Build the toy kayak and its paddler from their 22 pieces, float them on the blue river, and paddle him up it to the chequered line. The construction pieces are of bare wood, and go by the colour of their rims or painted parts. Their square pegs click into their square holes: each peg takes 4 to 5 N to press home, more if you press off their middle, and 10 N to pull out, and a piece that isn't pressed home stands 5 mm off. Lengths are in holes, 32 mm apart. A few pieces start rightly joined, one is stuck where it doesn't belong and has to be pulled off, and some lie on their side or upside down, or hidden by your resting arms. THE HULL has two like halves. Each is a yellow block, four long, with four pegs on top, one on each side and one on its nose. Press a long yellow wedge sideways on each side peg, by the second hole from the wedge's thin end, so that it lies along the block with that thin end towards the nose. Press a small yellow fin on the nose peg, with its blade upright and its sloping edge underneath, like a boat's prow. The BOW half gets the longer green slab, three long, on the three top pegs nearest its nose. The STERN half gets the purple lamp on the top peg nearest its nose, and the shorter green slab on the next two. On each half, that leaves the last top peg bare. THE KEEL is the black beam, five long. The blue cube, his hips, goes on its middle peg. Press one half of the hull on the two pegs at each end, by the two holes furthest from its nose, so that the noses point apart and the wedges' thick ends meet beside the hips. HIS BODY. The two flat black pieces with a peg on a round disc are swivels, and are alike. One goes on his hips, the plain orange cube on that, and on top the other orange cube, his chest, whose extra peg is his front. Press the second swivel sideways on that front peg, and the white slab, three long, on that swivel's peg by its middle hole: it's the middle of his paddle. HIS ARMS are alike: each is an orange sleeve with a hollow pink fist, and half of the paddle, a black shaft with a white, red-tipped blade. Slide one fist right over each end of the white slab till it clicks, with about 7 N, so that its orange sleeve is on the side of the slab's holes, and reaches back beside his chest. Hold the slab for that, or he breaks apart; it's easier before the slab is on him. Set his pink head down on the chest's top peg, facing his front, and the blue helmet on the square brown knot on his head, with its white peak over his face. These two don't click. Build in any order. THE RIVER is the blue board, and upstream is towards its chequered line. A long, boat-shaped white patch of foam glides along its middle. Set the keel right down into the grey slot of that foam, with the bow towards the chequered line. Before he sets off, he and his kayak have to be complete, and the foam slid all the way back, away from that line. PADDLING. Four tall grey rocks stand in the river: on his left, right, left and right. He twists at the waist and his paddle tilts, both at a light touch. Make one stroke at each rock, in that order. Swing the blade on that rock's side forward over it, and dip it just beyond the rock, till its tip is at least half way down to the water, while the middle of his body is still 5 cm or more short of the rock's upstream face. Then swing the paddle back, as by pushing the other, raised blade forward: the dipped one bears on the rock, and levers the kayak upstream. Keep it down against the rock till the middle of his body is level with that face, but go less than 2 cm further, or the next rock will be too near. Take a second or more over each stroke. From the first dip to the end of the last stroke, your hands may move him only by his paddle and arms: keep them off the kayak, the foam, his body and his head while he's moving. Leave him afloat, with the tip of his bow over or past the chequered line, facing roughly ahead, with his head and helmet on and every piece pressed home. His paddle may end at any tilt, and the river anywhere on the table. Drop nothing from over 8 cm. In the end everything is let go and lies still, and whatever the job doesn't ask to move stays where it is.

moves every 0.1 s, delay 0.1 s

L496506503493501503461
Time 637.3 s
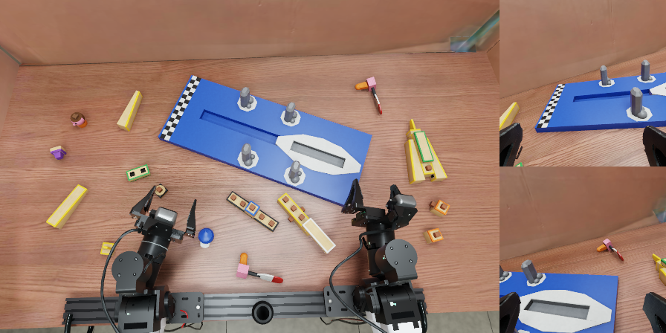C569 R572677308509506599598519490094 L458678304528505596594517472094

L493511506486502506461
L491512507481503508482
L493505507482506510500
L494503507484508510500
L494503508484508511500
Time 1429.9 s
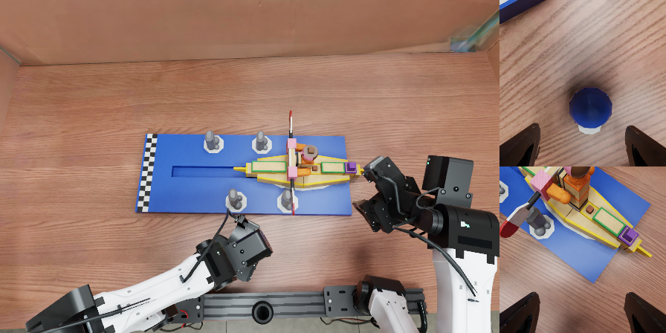C569 R561668298468584544578497562065 L491712275511596524591500458067

R476491495502481502500 L476476520507494496500
R475491494502480502500 L468477521508494497500
R480492496502484502500 L473485514506496500500
R480492496502484502500 L470489512505497501500
R478493494501483502500 L465490512504496501500
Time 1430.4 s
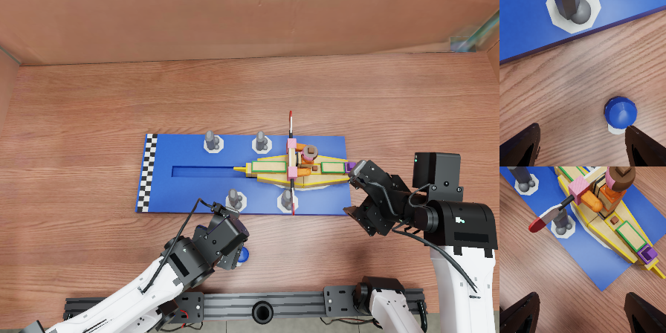C569 R555666296461584537565497576065 L481705281512594533595499468067

R475493493501481502500 L460487514505495501500
R480493495501485502500 L472490510504498501500
R480494495501485502500 L473491509503499500500
R478495494501484502500 L468490509503498500500
R476495492501481502500 L464488510504497499500
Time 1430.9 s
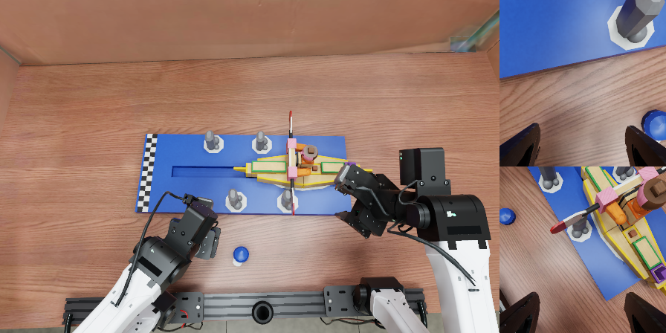C569 R549666294456585529550497587065 L466700288507591541598501482067

R481495493501485503500 L476491506
R477496492501482503500 L481486507504502499500
R472497490501478503500 L481479510507502498500
R475497492500481503500 L486479509507502497500
R475499491500480502500 L486472512509502497500
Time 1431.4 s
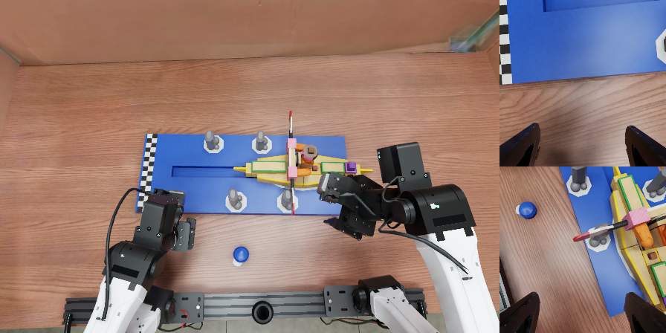C569 R541668291451586517530498596065 L454696291502588547600502491067

R473499489500478502500 L484467516511501496500
R477499491500482502500 L488470514510501497500
R475501491500480503500 L497479509507504497500
R471502489500477503500 L504484506505506498500
R467505488500473503500 L505499501500506499500
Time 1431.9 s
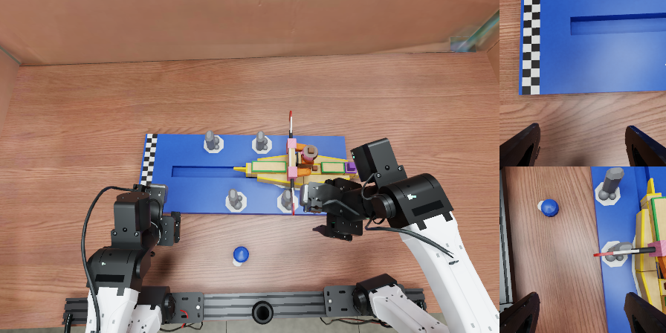C569 R533670287450587503505500600065 L448691294502585553600501494067

R465507488501472503500 L505512496495505500500
R465508489501472503500 L505512496495504499500
R465510488501472503500 L504509497496504499500
R466512488500472503500 L504502499499503499500
R466514487500472503500 L504500500500503499500
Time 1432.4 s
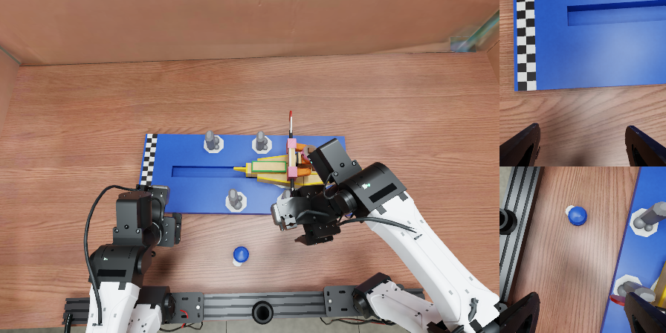C569 R520678283454587483467501594065 L448694293502587549600502493067

R466516487500471504500 L504500500500503499500
R466518487500471504500 L504500500500503499500
R466521487499471504500 L504500500500503499500
R466524487499471503500 L504500500500503499500
R476515490499480504500 L504500500500503499500
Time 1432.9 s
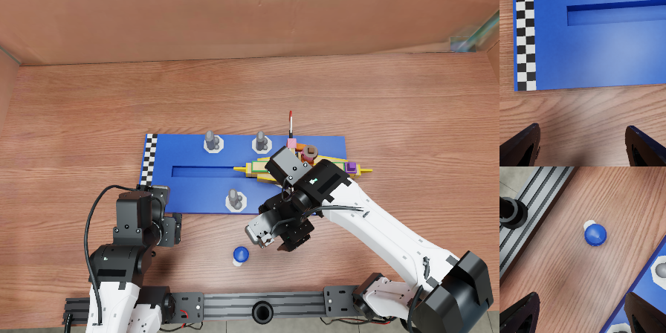C569 R509689278465588467437504577065 L449694293502587549600502492067

R478517490499481504500 L503500500
R476521490500481504500 L503500500
R476524489498481503500 L502499500
R477527488498481502500 L502499500
R478526491499482503500 L502499500
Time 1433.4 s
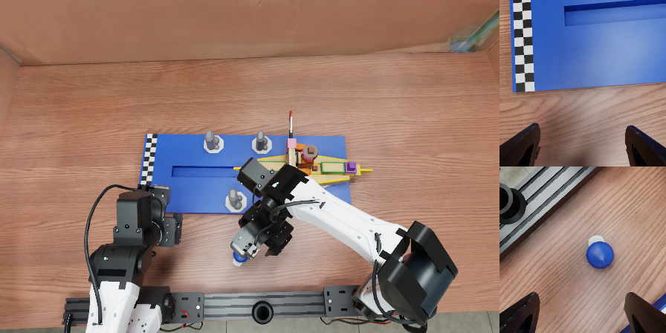C569 R502699276472587460421504562065 L449694293503587549600502491067

R478525491499482503500
R484519492498486503500
R488509494499491503500
R491502496499494503500
R492505496499496503500
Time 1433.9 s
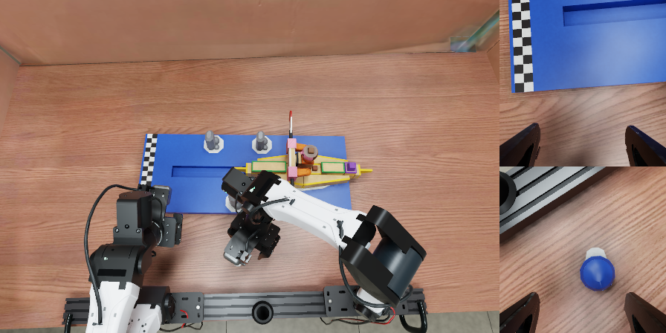C569 R499706274477587457414503552065 L449694293504587549600501490067

R492511496499496502500
R494515495498496501500
R497516492497496500500
R499514492497497500500
R500514490497497499500
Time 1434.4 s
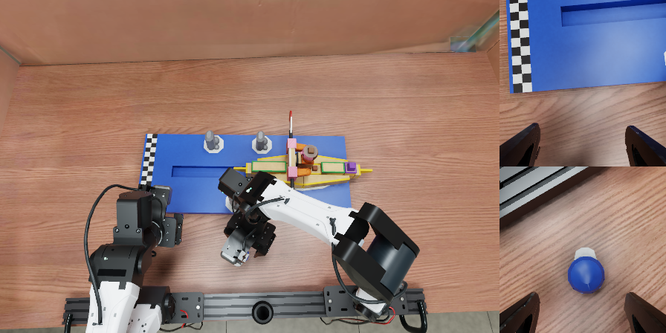C569 R496709276475587458413499550065 L450694293504587549599501490067

R502515489496497499500
R502516489496497498500
R503515489496497498500
R503511489496497499500
R503509489496497499500
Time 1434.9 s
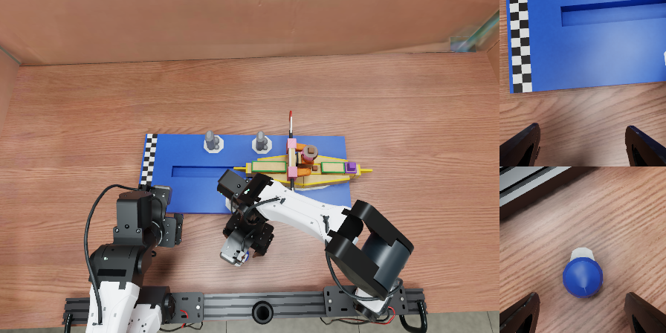C569 R496712276476587457413500549065 L450694293504587549599501490067

R503507489496498499500
R502507490496498499500
R502507490496498499500
R502507490496498499500
R502507490496498499500
R502506490497498499500
R502505491497498499500
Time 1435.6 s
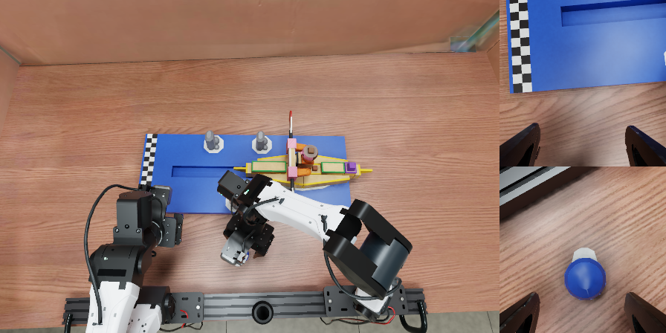C569 R496713274477587456412501548065 L450694293504587549599501490067

R500502494
R500501495
R500501495
R500500496
R500500496
R500500496
R500500496
R500500496
R500501496
R500501497
